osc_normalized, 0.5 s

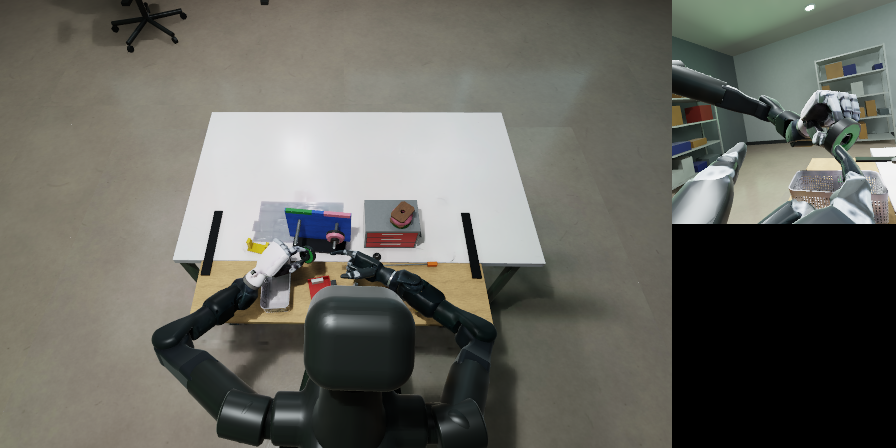R 437 41 192, -35 89 30, 90 41 -16, 76, tips 8 75 177, 7 168 187, -5 90 119, -23 94 124, -42 95 121. L 466 149 184, 39 -80 -45, 44 -27 85, 29, tips -14 109 165, -14 164 173, 1 110 113, 22 112 112, 38 116 113. Camera -89 12 1257, 53 4 -85, 4 -100 -1

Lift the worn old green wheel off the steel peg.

[0.000, -0.001, -0.005, 0.009, -0.004, -0.010, -0.59, 0.000, 0.000, 0.000, 0.000, 0.000, 0.000, 0.000, 0.000, 0.000, 0.000, 0.000, 0.000, 0.000, 0.000, 0.000, -0.079, -0.103, 0.079, -0.438, 0.341, -0.038, 1.00, 0.000, 0.000, 0.000, 0.000, 0.000, 0.000, 0.000, 0.000, 0.000, 0.000, 0.000, 0.000, 0.000, 0.000, 0.000]
